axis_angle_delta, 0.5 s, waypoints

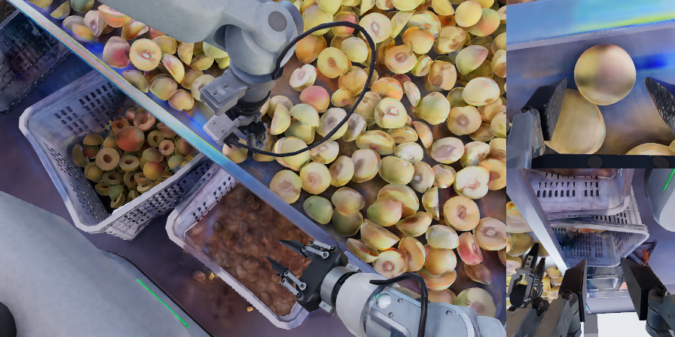R 249 -142 525, -1 70 -71, -100 0 1, 31. L 379 52 416, -20 2 -98, 12 99 0, 68. Camera 169 -163 1160, 24 20 -95, 63 -78 -1

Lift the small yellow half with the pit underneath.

right gripper: 3.1
left position: -0.3 0.0 -0.7; rotation: 0.08 0.14 -0.99 0.4; gripper: 6.3
